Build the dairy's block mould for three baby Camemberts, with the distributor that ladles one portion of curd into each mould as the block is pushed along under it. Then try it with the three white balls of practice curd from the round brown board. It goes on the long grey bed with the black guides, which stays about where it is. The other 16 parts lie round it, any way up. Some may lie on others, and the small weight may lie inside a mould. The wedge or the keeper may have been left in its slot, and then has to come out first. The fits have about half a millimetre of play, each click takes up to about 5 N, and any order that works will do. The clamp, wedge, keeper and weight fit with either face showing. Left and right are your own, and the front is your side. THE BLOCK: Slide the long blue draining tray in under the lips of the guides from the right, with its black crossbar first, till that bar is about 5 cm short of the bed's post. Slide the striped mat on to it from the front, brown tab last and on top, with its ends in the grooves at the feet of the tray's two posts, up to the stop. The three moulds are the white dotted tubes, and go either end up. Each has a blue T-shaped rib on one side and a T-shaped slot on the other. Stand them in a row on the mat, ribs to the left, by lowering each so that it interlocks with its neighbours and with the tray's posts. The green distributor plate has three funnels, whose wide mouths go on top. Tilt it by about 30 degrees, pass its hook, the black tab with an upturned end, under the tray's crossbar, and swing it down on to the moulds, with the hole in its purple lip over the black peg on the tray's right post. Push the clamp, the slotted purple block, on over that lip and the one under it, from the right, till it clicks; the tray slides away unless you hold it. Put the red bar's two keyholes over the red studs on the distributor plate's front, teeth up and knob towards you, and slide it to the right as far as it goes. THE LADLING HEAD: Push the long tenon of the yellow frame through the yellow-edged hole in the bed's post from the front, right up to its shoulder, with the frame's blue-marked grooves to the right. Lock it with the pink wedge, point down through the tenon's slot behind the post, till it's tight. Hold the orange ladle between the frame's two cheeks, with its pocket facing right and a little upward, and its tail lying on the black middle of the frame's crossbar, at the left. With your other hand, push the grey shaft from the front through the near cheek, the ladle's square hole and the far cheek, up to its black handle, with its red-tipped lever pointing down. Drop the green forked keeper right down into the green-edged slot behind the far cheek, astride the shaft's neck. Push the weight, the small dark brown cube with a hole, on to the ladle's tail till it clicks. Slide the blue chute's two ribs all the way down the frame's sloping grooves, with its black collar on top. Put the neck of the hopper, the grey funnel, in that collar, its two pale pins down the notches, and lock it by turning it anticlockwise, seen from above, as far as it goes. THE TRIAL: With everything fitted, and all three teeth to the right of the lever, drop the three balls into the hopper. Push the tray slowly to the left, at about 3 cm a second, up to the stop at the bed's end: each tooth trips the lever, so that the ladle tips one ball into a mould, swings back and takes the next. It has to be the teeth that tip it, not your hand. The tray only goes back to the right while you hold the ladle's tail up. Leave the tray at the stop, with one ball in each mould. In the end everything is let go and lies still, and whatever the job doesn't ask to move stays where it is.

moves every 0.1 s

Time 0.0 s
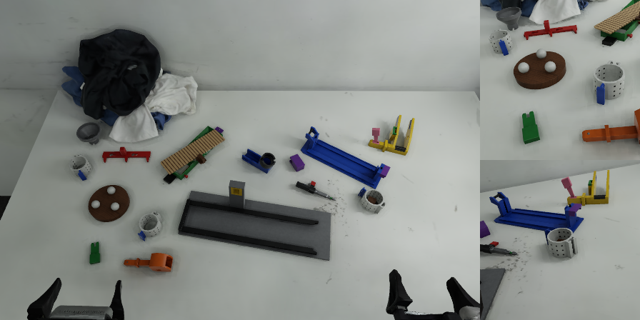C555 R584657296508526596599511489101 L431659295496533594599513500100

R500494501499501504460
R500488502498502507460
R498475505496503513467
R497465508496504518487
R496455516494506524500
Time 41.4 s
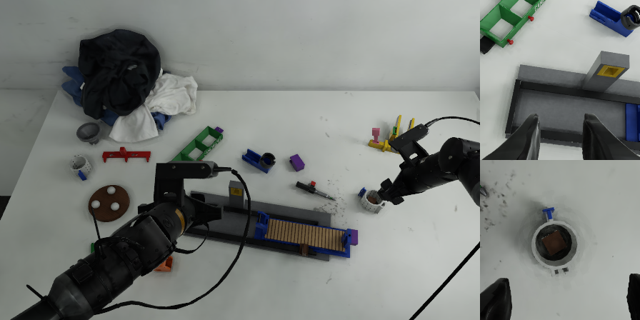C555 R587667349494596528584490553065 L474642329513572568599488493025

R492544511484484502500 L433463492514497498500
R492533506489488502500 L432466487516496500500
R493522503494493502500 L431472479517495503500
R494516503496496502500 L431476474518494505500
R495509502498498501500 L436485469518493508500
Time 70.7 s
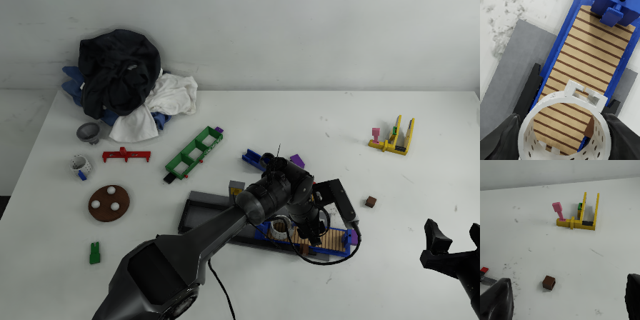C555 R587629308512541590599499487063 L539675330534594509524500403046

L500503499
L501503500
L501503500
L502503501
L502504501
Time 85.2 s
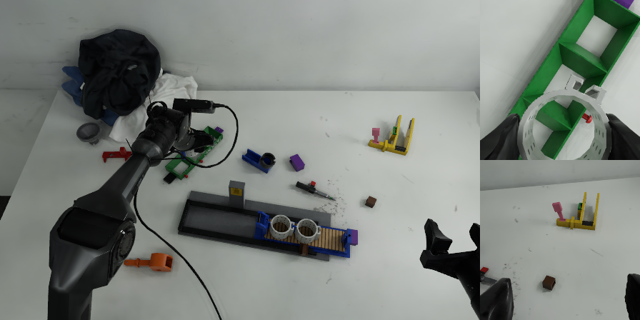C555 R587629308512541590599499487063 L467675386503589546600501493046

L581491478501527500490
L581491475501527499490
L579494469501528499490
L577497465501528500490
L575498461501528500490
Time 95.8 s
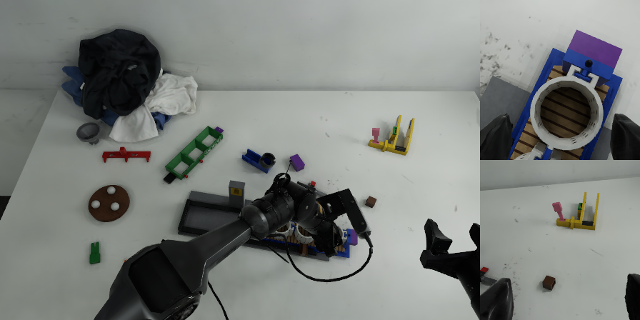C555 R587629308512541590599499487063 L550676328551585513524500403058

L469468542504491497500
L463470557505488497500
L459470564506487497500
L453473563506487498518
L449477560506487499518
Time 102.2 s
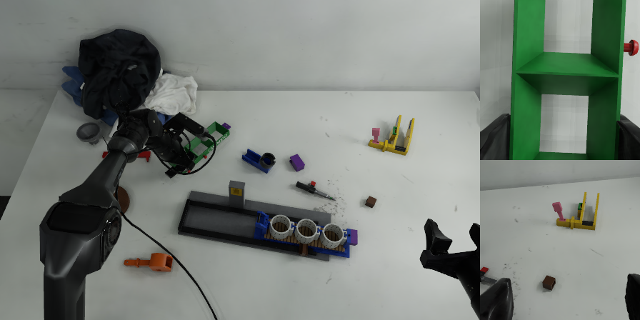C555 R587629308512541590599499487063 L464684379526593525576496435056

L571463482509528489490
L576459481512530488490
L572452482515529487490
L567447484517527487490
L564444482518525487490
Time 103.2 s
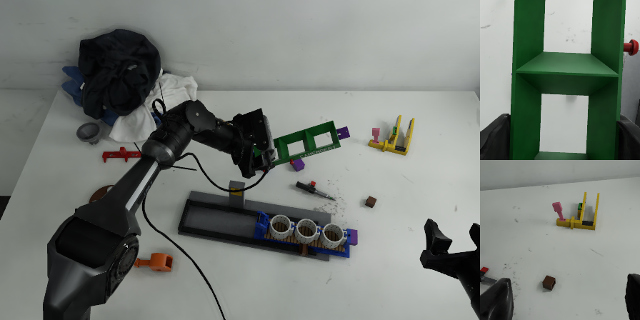C555 R587629308512541590599499487063 L518651358572568516511512401056

L543509439500523491490
L533528438494520494490
L520538448491514497490
L512540457490510499490
L505532471493506499490
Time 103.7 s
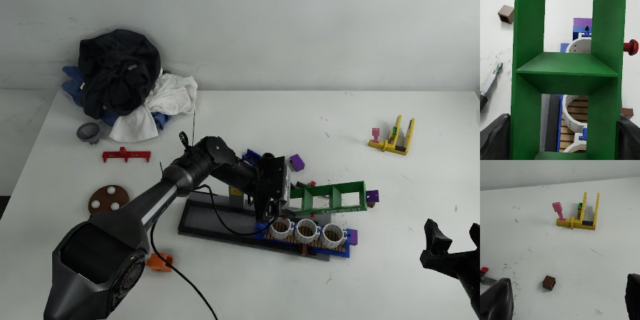C555 R587629308512541590599499487063 L528664335576564491487502401056

L502526482495504499490
L498520493497501499490
L495517499
L496511501
L497506503
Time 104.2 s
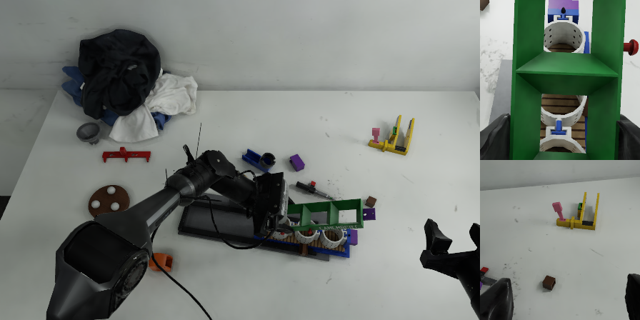C555 R587629308512541590599499487063 L528670331576564487485499401056

L499503503
L499502503
L498503503
L498503503
L498502503
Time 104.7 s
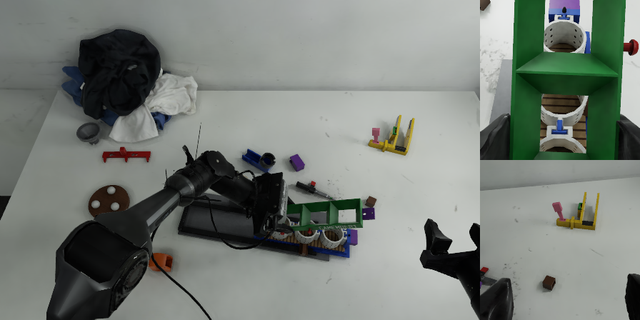C555 R587629308512541590599499487063 L527670331576564488485499401056

L499502502
hold
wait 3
L499500500499501499490
L497500499
L496500499
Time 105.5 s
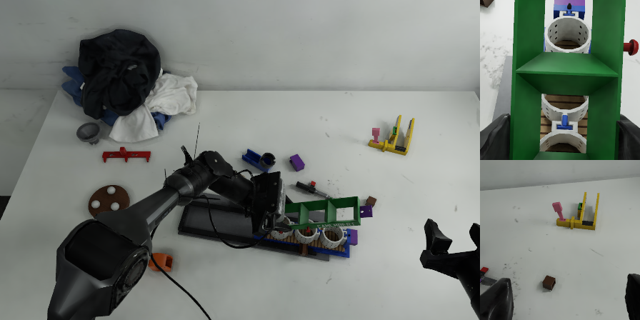C555 R587629308512541590599499487063 L527671332577563488486498401056

L496500498498502499490
L497500497498502499490
L497500497
L498500497
L497500497
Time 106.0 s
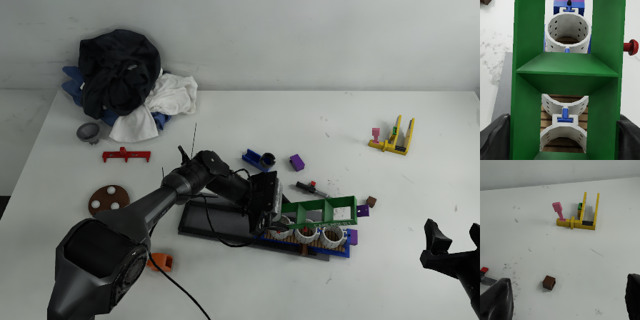C555 R587629308512541590599499487063 L526672333577562487486498401056

L497501497
L496502497
L496501498
L496501498
L496501499
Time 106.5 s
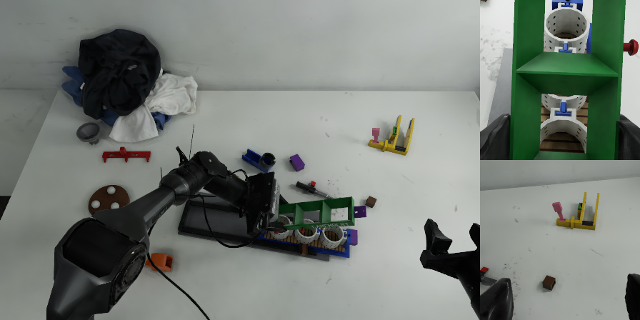C555 R587629308512541590599499487063 L524672332577562487485497401056

L496501499
L496502499
L495502499
L495503499
L495502499500501501490
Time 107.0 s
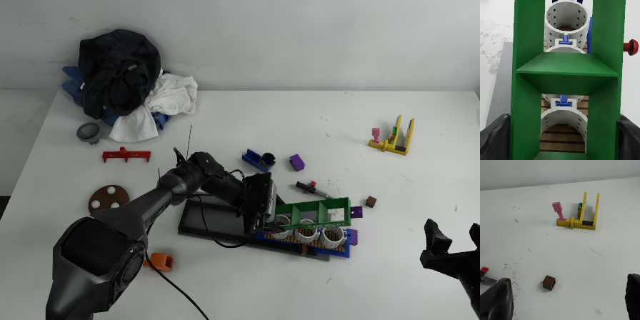C555 R587629308512541590599499487063 L523673333577562487485497401056

L496502499
L495502499
L494503499
L494504499
L496502499
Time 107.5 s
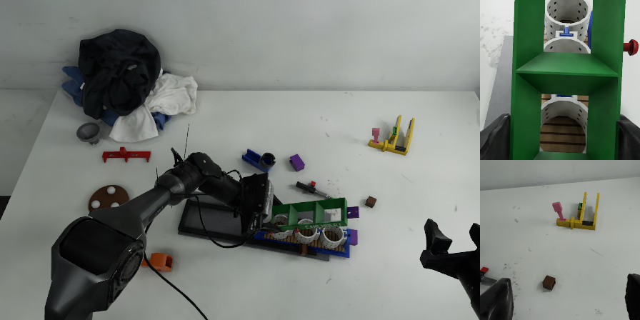C555 R587629308512541590599499487063 L522674333577563487485497401056

L498501498
L499501498
L499501498
L499501498
L499500498
L499500499
L499500499
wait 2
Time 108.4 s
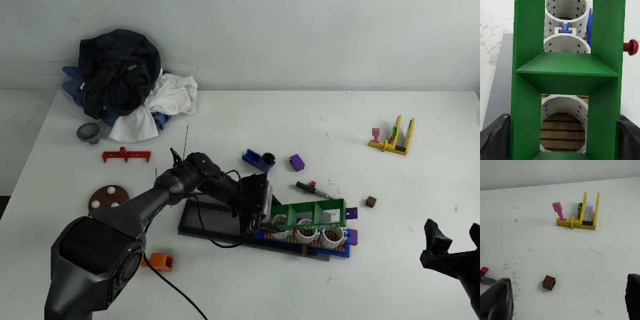C555 R587629308512541590599499487063 L521675333577563486485497401056

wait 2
L502500499501500503490
L503500500501500506490
L503501501502500509490
L504500501502499509490
L505501501503499509490
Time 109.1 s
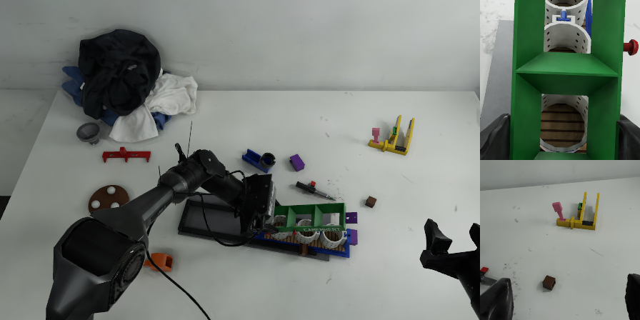C555 R587629308512541590599499487063 L520676333571569486484497401056

L505501501503499509490
L505502501503499510490
L504502500502499510490
L504502500502499509490
L504502500502499509490
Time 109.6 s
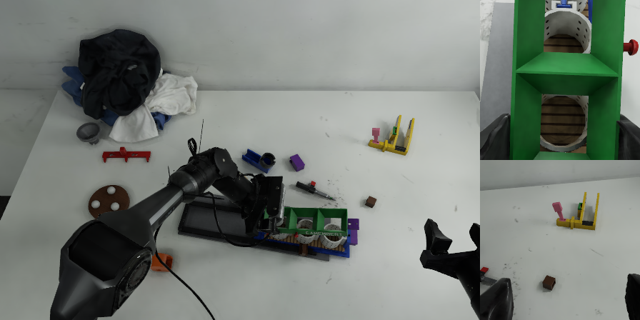C555 R587629308512541590599499487063 L521677333561579488484497401056

L504502500502499509490
L504502500502499509490
L504502500502499508490
L504502500502499507490
L504502500502499506490
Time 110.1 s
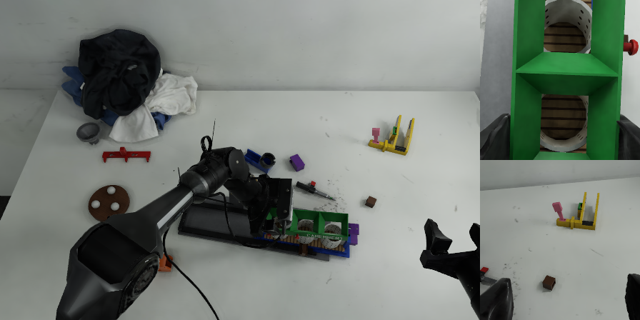C555 R587629308512541590599499487063 L521677333552585490484497401056

L504502501502499506490
L504502501502499506490
L504501500502499506490
L504501500502499505490
L504501501502499505490
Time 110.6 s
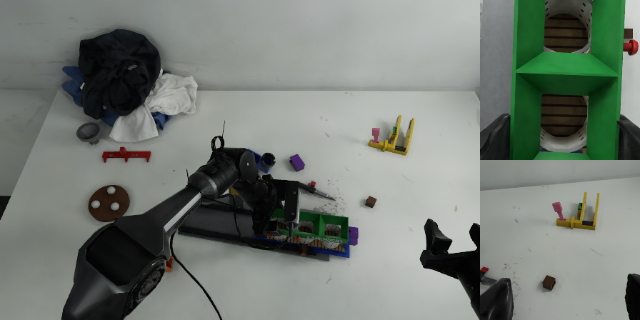C555 R587629308512541590599499487063 L521678333544589491484498401056

L504501501501499503490
L504500500
L503500501
L503500501
L504500500
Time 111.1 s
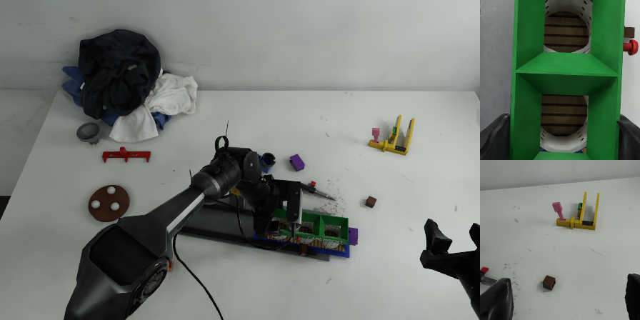C555 R587629308512541590599499487063 L522679333542590492485498401056

L503500500
L503499501
L502500501
L502499500
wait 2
L502499500
L502499501502500500490
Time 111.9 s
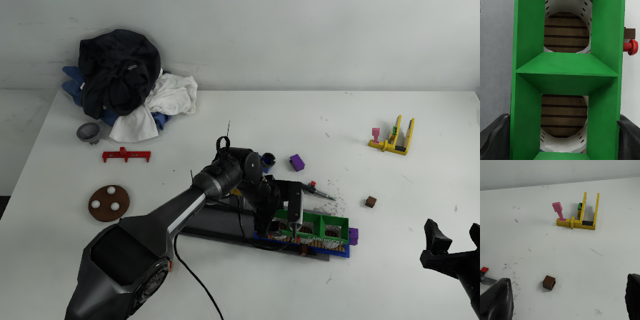C555 R587629308512541590599499487063 L522679332542591492485498401056

L502499501
L502499501
L502499501
L503500501502499500490
L502500501
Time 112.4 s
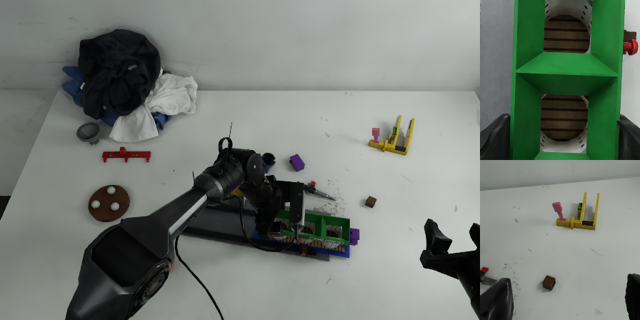C555 R587629308512541590599499487063 L523679332541591493485499401056

L501501501501499502490
hold
L499501500501500502490
L499501500500500502490
L500501500500500502490
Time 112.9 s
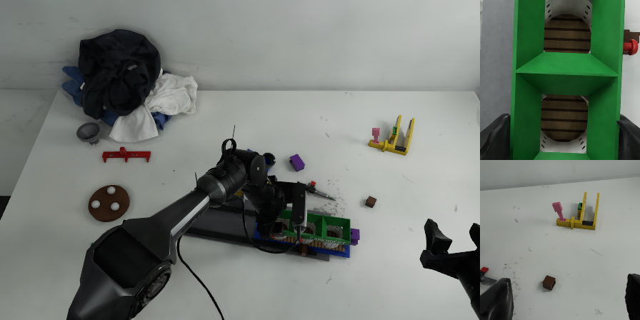C555 R587629308512541590599499487063 L523679333539592494486500401056

L499501500500500503490
L500501501
hold
L500501500501500502490
L500502500
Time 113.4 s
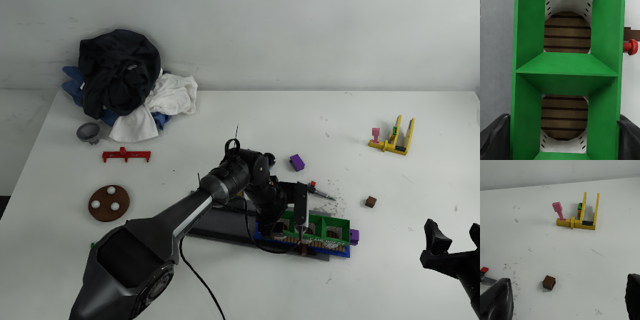C555 R587629308512541590599499487063 L523679332537593495486500401056

L500502500
L500503501
L500503501
L500503501
L500503501
L500503501
L500502501
L500502501
L500502501
L500502501
L500502501
hold
L500500500
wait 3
